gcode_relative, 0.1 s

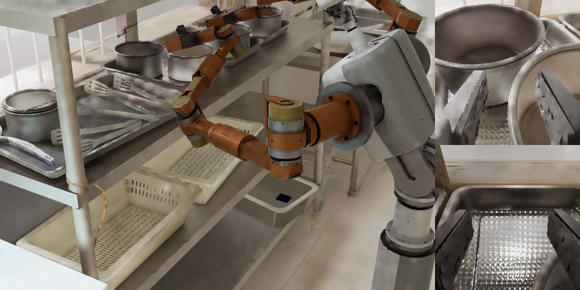R 966 -384 133, 95 -5 -31, -4 -100 4, 40. L 907 -97 135, 89 -24 -38, -26 -97 0, 25. Base. Camera -274 1498 771, 47 -75 -46, -85 -53 0

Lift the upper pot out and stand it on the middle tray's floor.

T2 G91 G1 X-7.8 Y8.6 Z7.7 A0.0 B0.0 C0.0 S24.1
